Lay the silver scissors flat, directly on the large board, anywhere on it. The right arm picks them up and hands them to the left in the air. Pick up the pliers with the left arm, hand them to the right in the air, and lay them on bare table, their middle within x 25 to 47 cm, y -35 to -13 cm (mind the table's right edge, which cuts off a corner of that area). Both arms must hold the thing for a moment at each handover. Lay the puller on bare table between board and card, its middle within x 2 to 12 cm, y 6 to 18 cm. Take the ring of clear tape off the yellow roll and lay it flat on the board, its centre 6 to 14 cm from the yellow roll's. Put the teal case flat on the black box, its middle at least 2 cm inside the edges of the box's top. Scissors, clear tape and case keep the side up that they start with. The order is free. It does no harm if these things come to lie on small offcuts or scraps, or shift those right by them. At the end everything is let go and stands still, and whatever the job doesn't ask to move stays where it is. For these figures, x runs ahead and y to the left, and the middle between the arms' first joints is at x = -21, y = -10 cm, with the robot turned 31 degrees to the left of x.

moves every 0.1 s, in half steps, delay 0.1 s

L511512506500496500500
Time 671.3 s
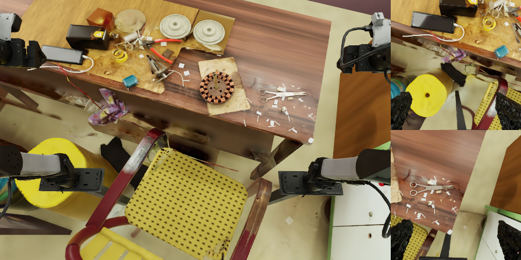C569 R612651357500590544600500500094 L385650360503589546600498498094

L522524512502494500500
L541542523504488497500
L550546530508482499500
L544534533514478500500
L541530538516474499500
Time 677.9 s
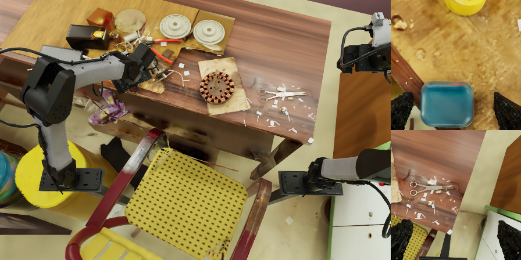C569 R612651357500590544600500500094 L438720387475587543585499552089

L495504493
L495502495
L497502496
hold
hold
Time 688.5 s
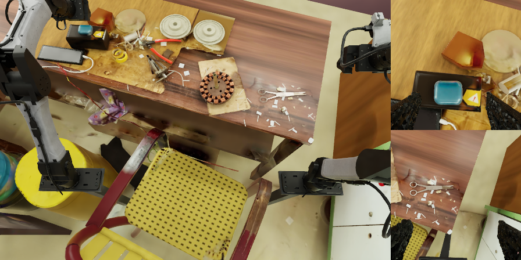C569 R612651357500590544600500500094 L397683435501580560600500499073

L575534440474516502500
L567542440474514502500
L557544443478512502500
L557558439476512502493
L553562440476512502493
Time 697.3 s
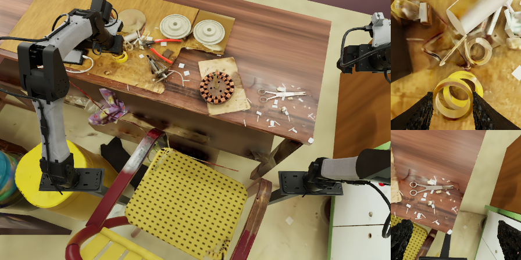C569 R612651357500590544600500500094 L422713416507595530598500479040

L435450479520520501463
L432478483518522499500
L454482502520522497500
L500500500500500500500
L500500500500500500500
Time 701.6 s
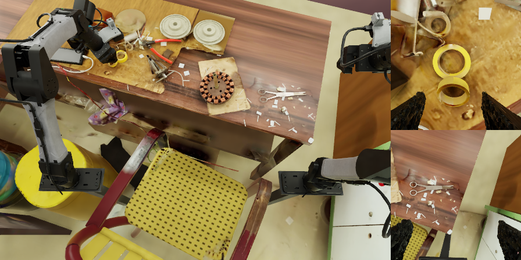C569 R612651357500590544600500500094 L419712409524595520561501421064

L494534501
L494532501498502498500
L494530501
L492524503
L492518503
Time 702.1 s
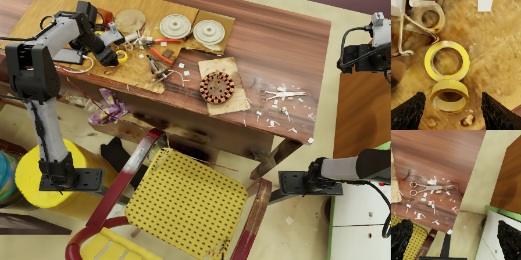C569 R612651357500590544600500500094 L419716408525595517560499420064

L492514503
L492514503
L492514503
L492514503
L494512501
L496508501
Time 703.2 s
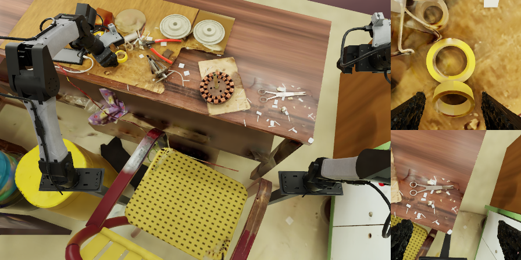C569 R612651357500590544600500500094 L418718409525595518560499420064

L500500498500500500460
L500500498500500500460
L500500498500500500460
L500500498500500500460
L500500498500500500460
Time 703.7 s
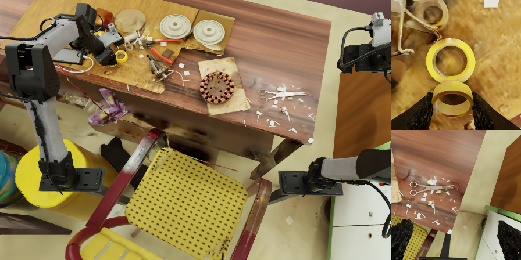C569 R612651357500590544600500500094 L418718409525595518560499420044

L500500498500500500460
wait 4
L500482500504500499490
L500464502508500501490
L499430508516498499490
L500396512522498500490
L492392514519486503490
L486400515511476506490
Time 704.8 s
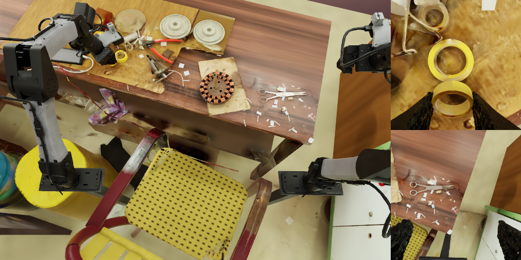C569 R612651357500590544600500500094 L418715409526594521560501420044

L478428512499464508490
L469448509490454512490
L464466502482450515490
L462486494476446516490
L461506488471446517490
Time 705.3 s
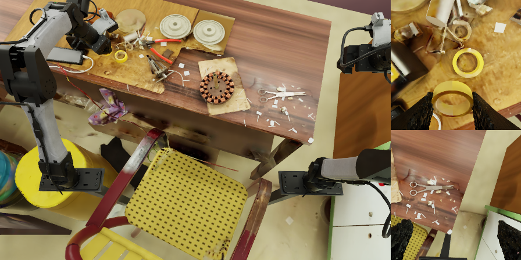C569 R612651357500590544600500500094 L415704413520594526574503433044

L462514482469446518490
L464512482469450520490
L466510481471452519490
L470520479471460517490
L473530474471466517490
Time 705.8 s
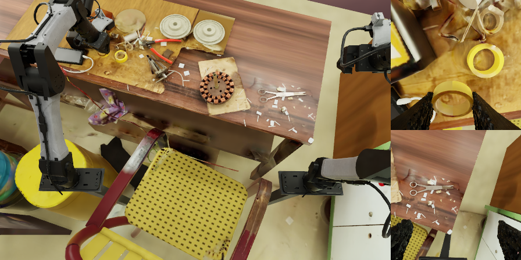C569 R612651357500590544600500500094 L411709414509598515589498455044

L477524472476476514490
L479520473480484514490
L484510478486490513490
L485510484488492512490
L485510486490494512490
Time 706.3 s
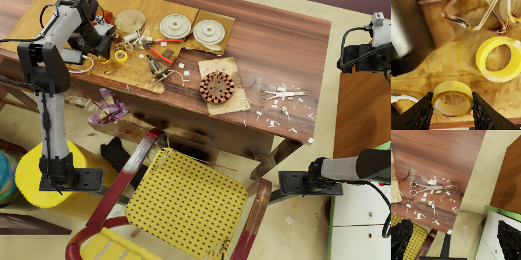C569 R612651357500590544600500500094 L410716411505600504593496464044

L486508488490494512490
L486506488492496512490
L488506488492496512490
L488506488492496510490
L488502490492496510490
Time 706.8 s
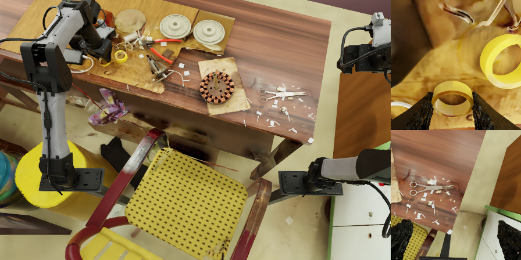C569 R612651357500590544600500500094 L409719411505600501594496465044

L488500490493496509490
L488500490494496511490
L488500490493496509490
L488500490493496509490
L488500490494496511490
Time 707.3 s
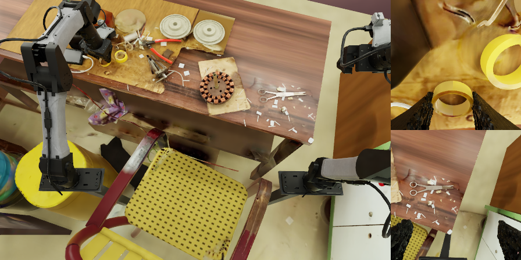C569 R612651357500590544600500500094 L409720411505600501594496465044

L488500490493496509490
L490500490495498509490
L494498491495498505490
L499498494
L502498498
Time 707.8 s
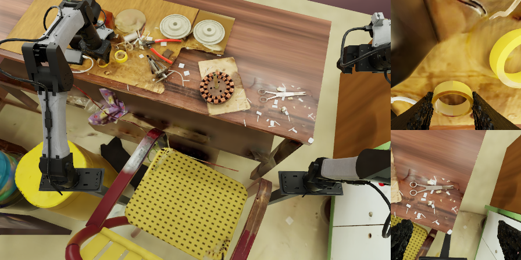C569 R612651357500590544600500500094 L407720410500600498594499467044

L504498499
L504498499
L504498501
L505498503
L502498502
L502498502
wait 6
L500498502502500500521
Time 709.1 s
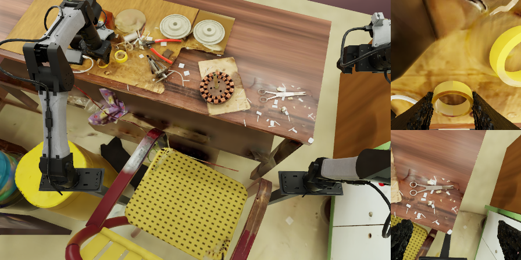C569 R612651357500590544600500500094 L408720409500600497594499467044

L500498502502500500521
L500498502502500500519
L501496504
L501494506
L501494506
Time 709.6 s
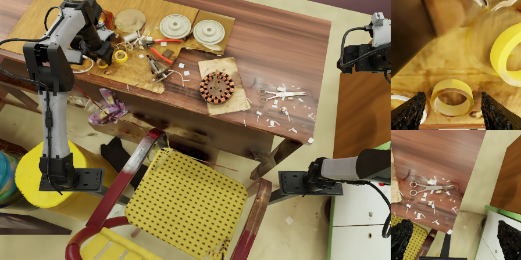C569 R612651357500590544600500500094 L408720409500600496594499467063

L501494506
L501494504
L501494504
L500494502
L500494502
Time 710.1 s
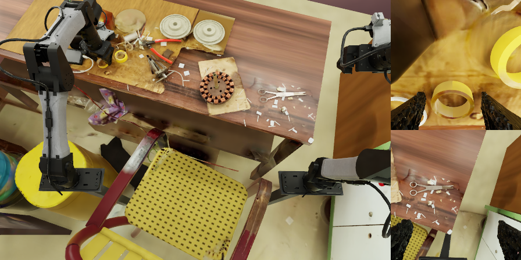C569 R612651357500590544600500500094 L408720409500600497594499467063

L500494502
L500494502
L500494502
L500494502
L500494502
L500494502
L500494502
L500496502
L500496502
L500496502
L500496502
L500496500
L500496502
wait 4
L500482502504500499500
L501462506510500498500
L502424510518500499500
L504396513526500498500
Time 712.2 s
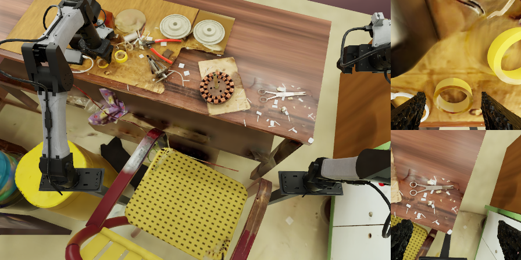C569 R612651357500590544600500500094 L408717410500600500594500467063

L531414503524488498500
L556446494520476497500
L578492482511466496505
L588522483508460497505
L565530491506460499500
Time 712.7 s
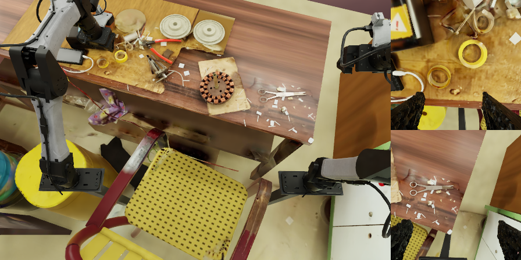C569 R612651357500590544600500500094 L418701409503599514597501476066

L559522498508456499500
L559514498512452498500
L549510500512456500500
L560510494512456500505
L564512495512454500505
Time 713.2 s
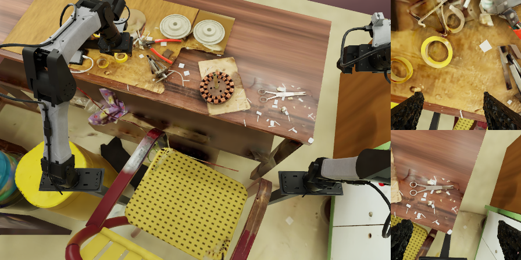C569 R612651357500590544600500500094 L433704405501599517600499498069

L552514495510458500500
L556516494510456500500
L558518494510454500500
L548520498509458503500
L557522500511456502506
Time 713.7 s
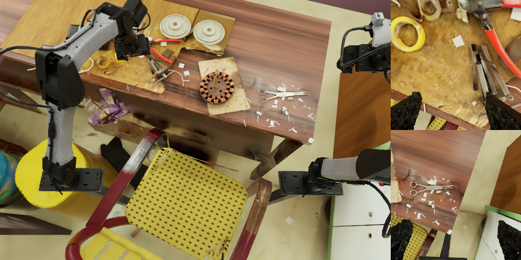C569 R612651357500590544600500500094 L448703401499598522598496520072

L556526505509456503506
L549540502505458505500
L524552498497468509500
L511556492494472511500
L503552493494474511500
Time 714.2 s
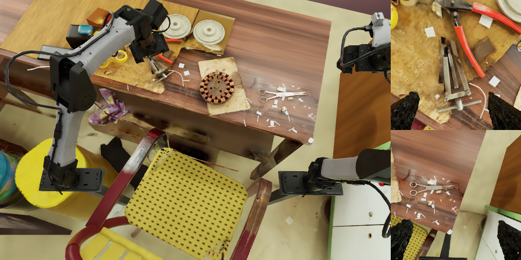C569 R612651357500590544600500500094 L462700401500595530592488538078

L507548495496476513500
L508548490494480513500
L507550491494484513500
L499552492493484516500
L495552493493486516500
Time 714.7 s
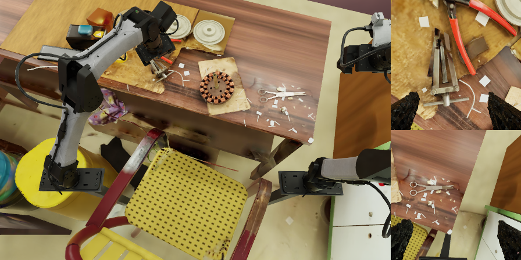C569 R612651357500590544600500500094 L467700400499595531587485548078

L495552495493486516500
L494552491493488516500
L491552493493490516500
L485550495493494517500
L481550497493496517500
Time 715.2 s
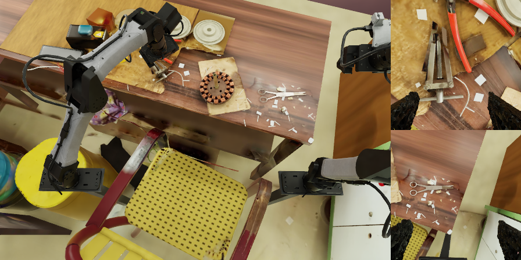C569 R612651357500590544600500500094 L470701399498595532583484553078

L481550497493496517500
L481550497493498517500
L481550497493498517500
L483546497493500516500
L489530496493500509500
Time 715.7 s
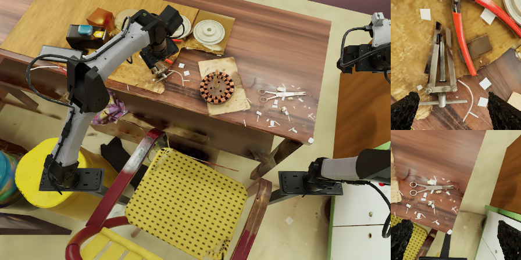C569 R612651357500590544600500500094 L469704399493595530583489554078

L493510497
L498496500
L500494502
L500494502
hold
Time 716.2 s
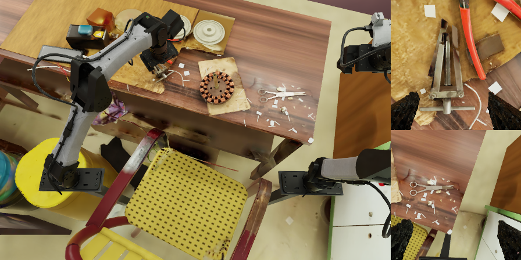C569 R612651357500590544600500500094 L467707399490595528583492555078

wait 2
L498510498498502502500
L495524495497504505500
L495536493493504505500
L495546493491504508500
L495550495491504508500
L495552495491504508500
L495546495493504505500
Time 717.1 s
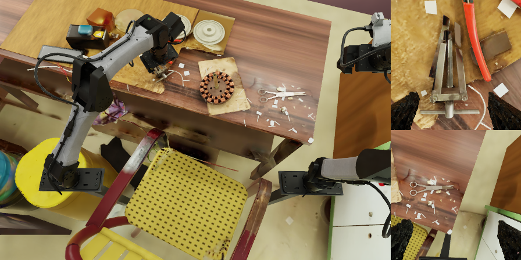C569 R612651357500590544600500500094 L467711398488596526584496555078

L495540495493502505500
L495540495493502505500
L495542495493502505500
L497540496495502505500
L497530496
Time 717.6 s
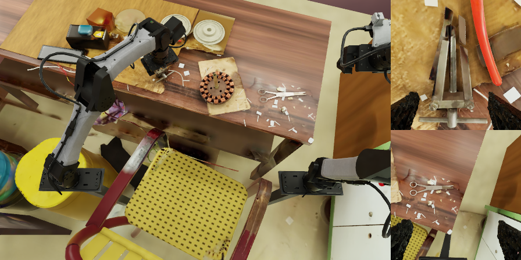C569 R612651357500590544600500500094 L466715398486596523584499554078

L498526498
L498526498
L498526498
L498526498
L498526498
L498524498
L500518500
L503508504
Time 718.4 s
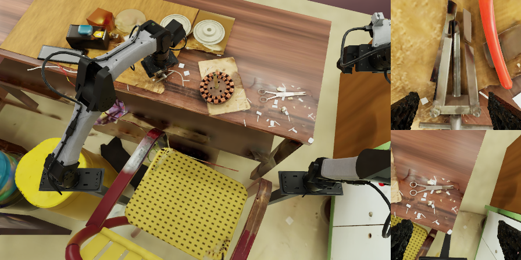C569 R612651357500590544600500500094 L466718397484596521584502554078

L503498506
L503496504
hold
hold
hold
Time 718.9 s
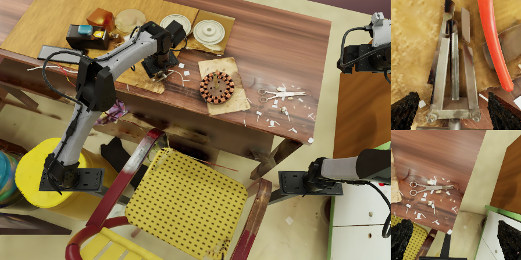C569 R612651357500590544600500500094 L466719397485596522584501554078

L500498500500500498460
L500498500500500500460
L500498500500500500460
L500498498500500500460
L500498498500500500460
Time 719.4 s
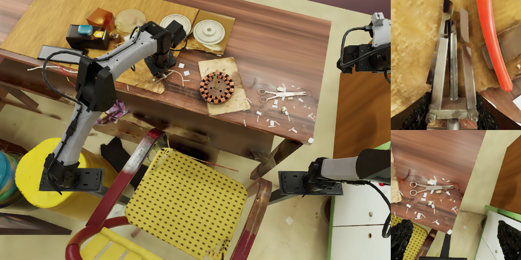C569 R612651357500590544600500500094 L466719397485596522585501553048

L500498498500500500460
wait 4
L500478502504500497490
L503456504507500493490
L507420505512502488490
L513386506520504484490
L530384495522520484490
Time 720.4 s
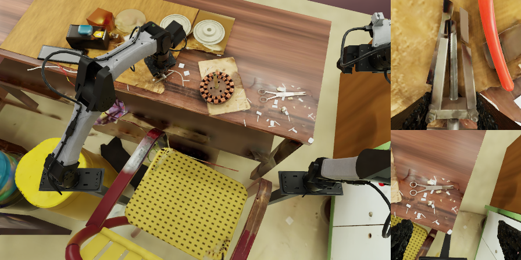C569 R612651357500590544600500500094 L466718397485596522585501553048

L546388482522534484490
L560410471520546486490
L572432469518552487490
L574446471516556487490
L574448473516558487490
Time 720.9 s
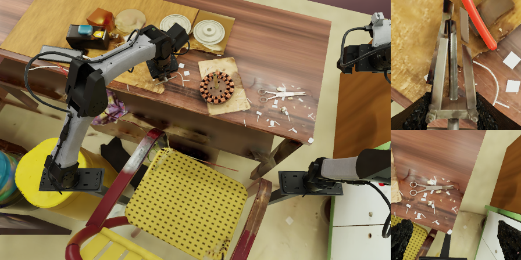C569 R612651357500590544600500500094 L471712389490596526594501533048

L577442477517558483490
L581434476517558481490
L581434476517556481490
L581436476515556481490
L568456482511546484490
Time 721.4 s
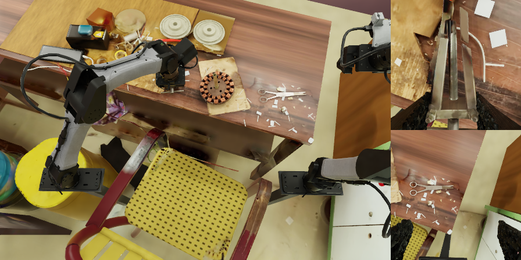C569 R612651357500590544600500500094 L480715379497596528600503499048

L555470490507534484490
L543470501505522485490
L534474508505512485490
L530480511504508487490
L528488509504504487490
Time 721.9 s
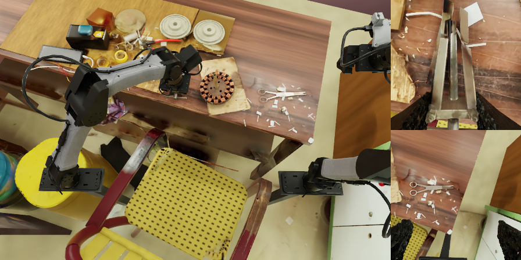C569 R612651357500590544600500500094 L484717376501596528598504482048

L526492508502504489490
L526498508500502490490
L525504506501502492490
L525508506499502492490
L525506506499502492490
